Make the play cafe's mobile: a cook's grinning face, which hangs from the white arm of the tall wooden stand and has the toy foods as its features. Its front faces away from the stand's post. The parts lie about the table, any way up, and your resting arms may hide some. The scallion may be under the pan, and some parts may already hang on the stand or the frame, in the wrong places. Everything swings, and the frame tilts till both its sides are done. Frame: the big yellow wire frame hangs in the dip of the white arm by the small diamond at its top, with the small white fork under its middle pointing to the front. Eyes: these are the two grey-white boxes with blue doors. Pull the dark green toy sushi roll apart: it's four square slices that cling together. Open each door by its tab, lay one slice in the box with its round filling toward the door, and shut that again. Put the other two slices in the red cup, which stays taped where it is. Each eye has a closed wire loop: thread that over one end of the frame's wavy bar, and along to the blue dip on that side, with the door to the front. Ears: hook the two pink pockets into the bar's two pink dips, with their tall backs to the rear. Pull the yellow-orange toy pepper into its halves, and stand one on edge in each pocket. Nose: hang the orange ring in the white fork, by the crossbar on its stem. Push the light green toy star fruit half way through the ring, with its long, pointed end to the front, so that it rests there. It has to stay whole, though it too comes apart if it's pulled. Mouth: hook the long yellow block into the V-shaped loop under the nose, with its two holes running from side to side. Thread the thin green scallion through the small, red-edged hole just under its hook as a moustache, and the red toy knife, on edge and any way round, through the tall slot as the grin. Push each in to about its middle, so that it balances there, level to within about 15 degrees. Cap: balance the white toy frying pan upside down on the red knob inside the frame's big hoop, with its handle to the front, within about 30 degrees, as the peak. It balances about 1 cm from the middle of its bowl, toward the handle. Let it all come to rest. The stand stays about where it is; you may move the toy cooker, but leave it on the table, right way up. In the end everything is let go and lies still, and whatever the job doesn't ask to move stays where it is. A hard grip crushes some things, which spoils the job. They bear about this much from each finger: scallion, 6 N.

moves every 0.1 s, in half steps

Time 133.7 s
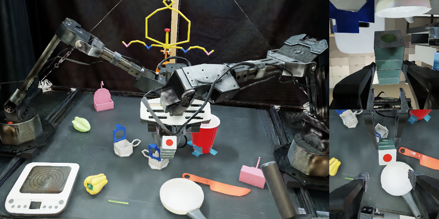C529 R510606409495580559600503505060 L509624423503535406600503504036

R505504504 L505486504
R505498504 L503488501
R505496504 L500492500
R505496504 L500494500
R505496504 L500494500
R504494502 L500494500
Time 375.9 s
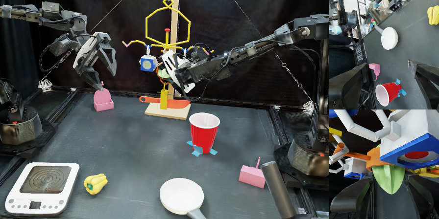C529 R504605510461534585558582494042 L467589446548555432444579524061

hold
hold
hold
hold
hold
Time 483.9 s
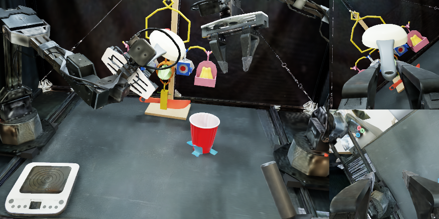C529 R546566413504585447425537555043 L494571449541493591579554469023

L498472513479486459490
L499472514480486461490
L498472517481486460490
L499474519481486460490
L499474522481486460490
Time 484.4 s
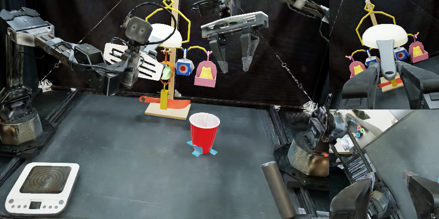C529 R546566413504585447425537555043 L494566452529496596593522472023

L501478525483486466490
L502482527486488471490
L501486522491492480490
L503492517495496487490
L503494517498498492490
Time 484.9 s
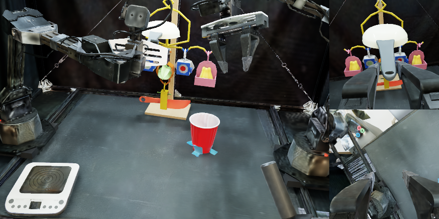C529 R546566413504585447425537555043 L495563457522500598597504478023

L503496517499498494490
L504496519
L504496519500500496490
L502496515
L499494510
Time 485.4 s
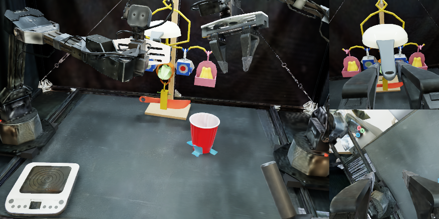C529 R546566413504585447425537555043 L496563460521500598598501479023

L496492505
L496492505
L496492505
L496492505
L498492504
L497494502
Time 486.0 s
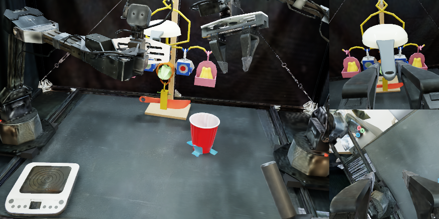C529 R546566413504585447425537555043 L496563460521500598598501479023

hold
hold
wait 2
L505500520500498500490
L511504542502498499490
L514504559
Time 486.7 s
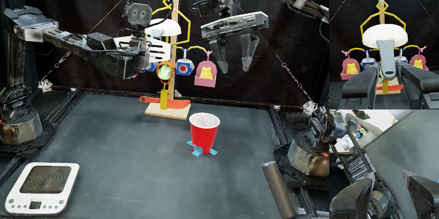C529 R546566413504585447425537555043 L496563465521499598598500479023

L516506563503496501490
L514504556
L512504553
L513502550
L513500550
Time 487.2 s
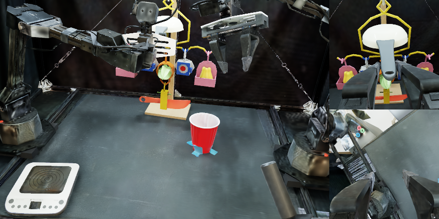C529 R546566413504585447425537555043 L499564477519499598598501481023

L511502547
L510502541
L508502530
L507502524
L506512515
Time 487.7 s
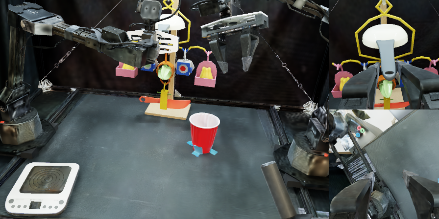C529 R546566413504585447425537555043 L501564485519499598598501481023

L508522509499500503490
L506520503
L505522501
L506526503
L505530501
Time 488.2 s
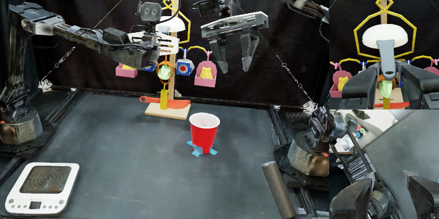C529 R546566413504585447425537555043 L501566486519499598598500481023

L504532500
L506530499
L505532497
L503532498
L503532498499500503490
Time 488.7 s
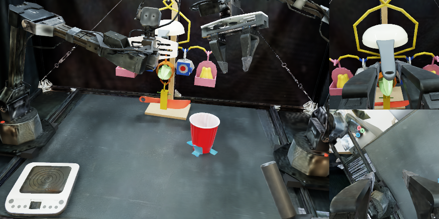C529 R546566413504585447425537555043 L501569487519499598598499481023

L505526497
L505520497
L507518496
L507518496
L505512497
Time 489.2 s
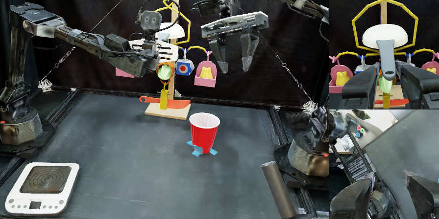C529 R546566413504585447425537555043 L501571487519499598598500481023

L502506499
hold
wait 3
L500502500
L498504501500502500490
L500510500499502503490
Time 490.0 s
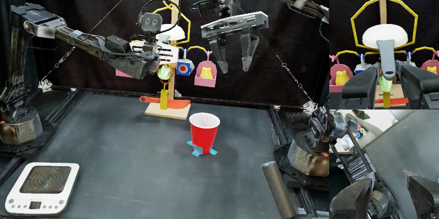C529 R546566413504585447425537555043 L502573487520500598598501480023

L500512500
L498506501
L498504501
L498504501
hold
L499504498
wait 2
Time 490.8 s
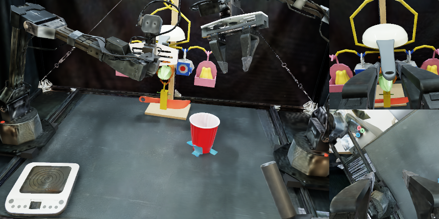C529 R546566413504585447425537555043 L501573487520499598598502480023

L499502498498502501530
L500500500500502500530
L500496500500502500524
L498490501502500499506
L498492501
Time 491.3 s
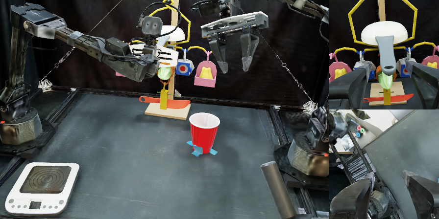C529 R546566413504585447425537555043 L502575487521501598598503479051

L498492501
L500492500
L499496478
L499500459500502500500
L502500460
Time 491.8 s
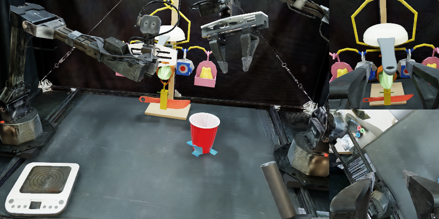C529 R546566413504585447425537555043 L501573484521500598598501479052

L500506456
L499508462
L499510462
L501510465
L502512471
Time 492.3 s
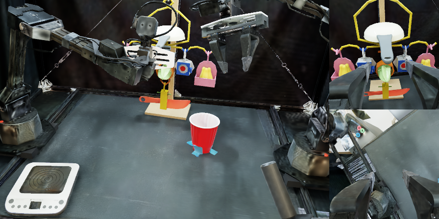C529 R546566413504585447425537555043 L499573477521500598598501479052

L500510477
L500508477
L499510478
L499510478
L498510480499498503500
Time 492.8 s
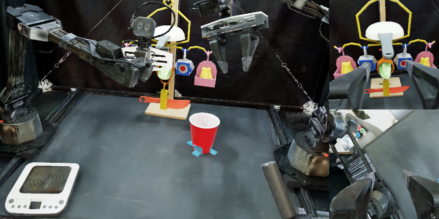C529 R546566413504585447425537555043 L498573474521500598598501479052

L503508485
L505510488
L507510492
L507510492
L506510494
L506512494
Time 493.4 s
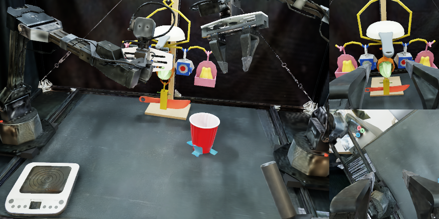C529 R546566413504585447425537555043 L498573473520500598598501480052

L504508495
L502504496
L502502496
hold
hold
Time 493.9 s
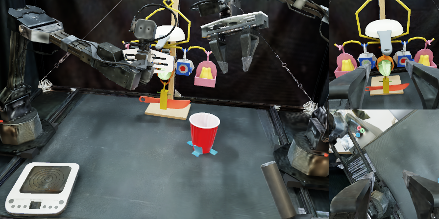C529 R546566413504585447425537555043 L498574472520500598598502480052

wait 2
L483500494495506507500
L468500489489510513500
L448496482483516519500
L438496476481520523500
L434500474478522526500
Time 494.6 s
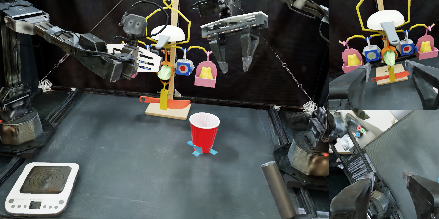C529 R546566413504585447425537555043 L490574468529513595594512470052

L435502475478522526500
L457502486485514518500
L461504488487512517500
L461506488487512517500
L460504486486514515500
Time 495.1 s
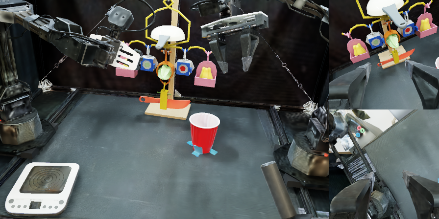C529 R546566413504585447425537555043 L480574464536529589588522457052

L464506486489512513500
L472506491491510512500
L475506493494508510500
L479504496493506508500
L484504496497504506500
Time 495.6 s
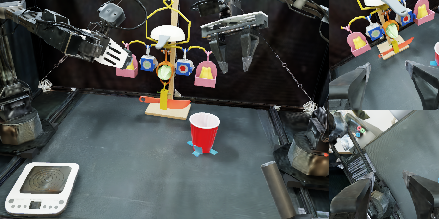C529 R546566413504585447425537555043 L475575462539537584583526450052

L486506496497504506500
L486506492495506507500
L484504493495506507500
L490504494498504504500
L495504499
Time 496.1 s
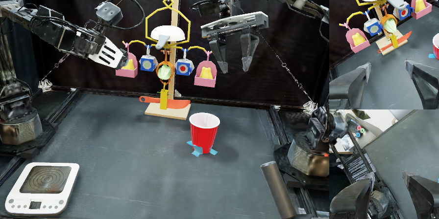C529 R546566413504585447425537555043 L473575460540542581580527446052

L497506502
L497504502
L498504501
hold
hold
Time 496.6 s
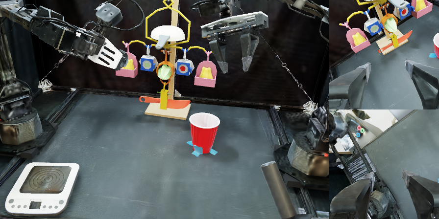C529 R546566413504585447425537555043 L473575460540541582580528447052

hold
hold
hold
hold
hold
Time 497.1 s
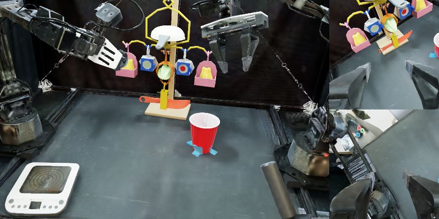C529 R546566413504585447425537555043 L473576460540541582580528447052

hold
hold
hold
hold
hold
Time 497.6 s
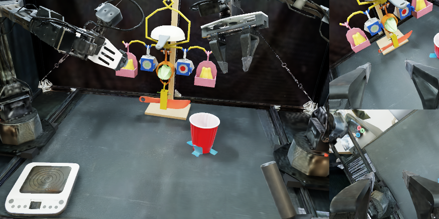C529 R546566413504585447425537555043 L473576460540541582580528447052

hold
hold
hold
hold
hold
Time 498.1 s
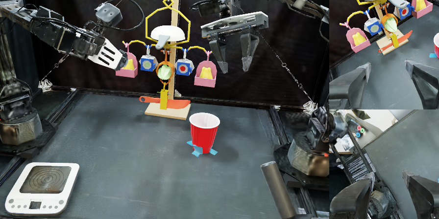C529 R546566413504585447425537555043 L473576460540541582580528447052

done
